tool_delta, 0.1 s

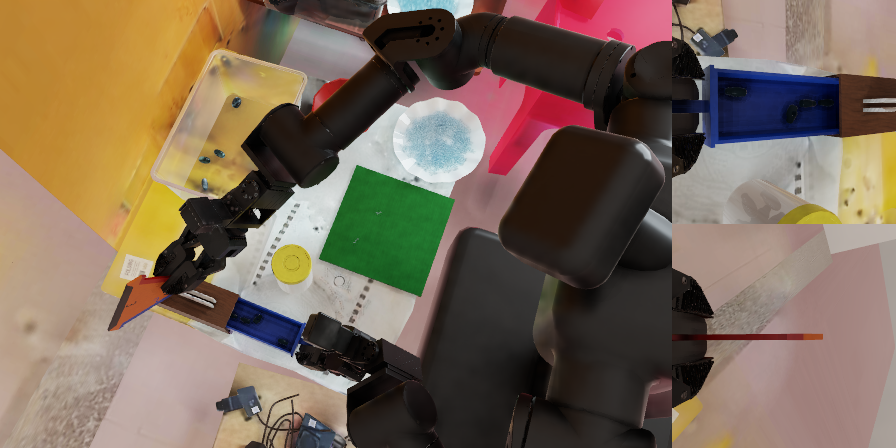R -290 1137 264, -72 50 -48, -55 0 83, 4. L -53 1264 177, -57 79 23, 38 0 93, 10. Camera 1317, 0 95 31, 100 0 0

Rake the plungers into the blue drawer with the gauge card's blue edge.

R500500500500500500496 L502500500500500500490
